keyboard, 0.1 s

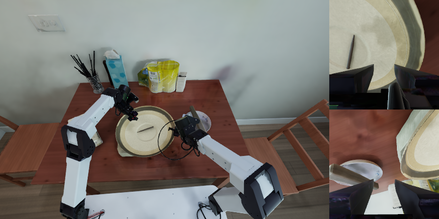R 99 693 415, 0 76 65, -95 -20 24, 37. L -187 711 523, 25 95 18, -68 4 73, 36. Camera 831, 0 77 63, 100 0 0

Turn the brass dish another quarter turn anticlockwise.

R> a11 f2 s9 e3 j1 x1 L> a7 w4 q2 l3
